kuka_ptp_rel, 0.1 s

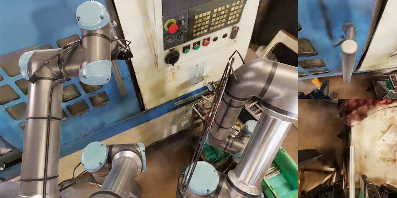R joints -106 -134 -148 11 90 -243, 267 -426 136, 0 -1 -100, 74 -68 0, 34. L joints -77 -53 -108 -90 94 -194, 312 165 729, 31 14 -94, 46 -89 2, 88. Camera -168 -132 1307, 50 19 -84, 21 -97 -10

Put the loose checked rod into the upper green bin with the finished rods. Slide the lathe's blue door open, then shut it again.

R: PTP_REL {A1 0.01, A2 -0.38, A3 0.10, A4 0.28, A5 0.00, A6 0.01}
R: GRIP(34.5)
L: PTP_REL {A1 0.24, A2 -0.64, A3 0.40, A4 -0.12, A5 0.06, A6 -0.47}
L: GRIP(55.2)
